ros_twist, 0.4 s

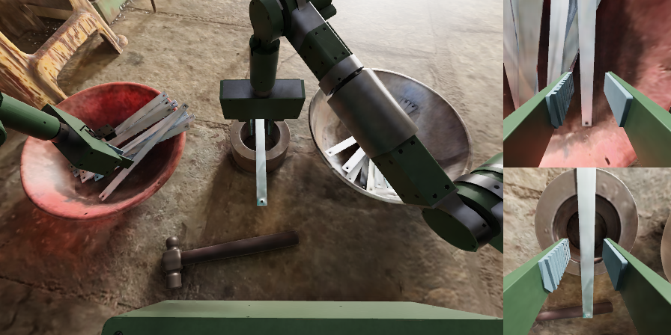R 546 54 125, 12 -1 -99, 1 -100 1, 40. L 475 390 102, 18 -16 -97, -64 -77 0, 36. Camera 226 71 579, 43 1 -90, 1 -100 0

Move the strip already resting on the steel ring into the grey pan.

right_twist: {linear: {x: 0.001, y: 0.006, z: -0.043}, angular: {x: 0.00, y: 0.00, z: 0.01}}
right_gripper: {position: 0.039}
left_twist: {linear: {x: 0.001, y: 0.004, z: -0.053}, angular: {x: -0.03, y: -0.01, z: -0.03}}
left_gripper: {position: 0.036}
